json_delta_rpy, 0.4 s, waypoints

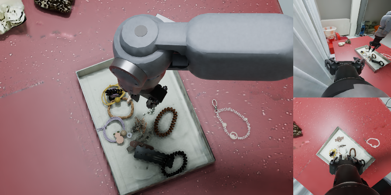R 402 -3 59, 0 -1 -100, -70 -71 0, 25. L 300 345 213, 78 -21 -59, -27 -96 -2, 102. Camera 109 69 1021, 30 -8 -95, -26 -97 0

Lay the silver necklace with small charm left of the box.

{"right": {"position": {"x": -4.2, "y": -16.4, "z": -10.9}, "rotation": {"roll": 0.3, "pitch": 0.0, "yaw": -7.0}, "grip": 0.26}}
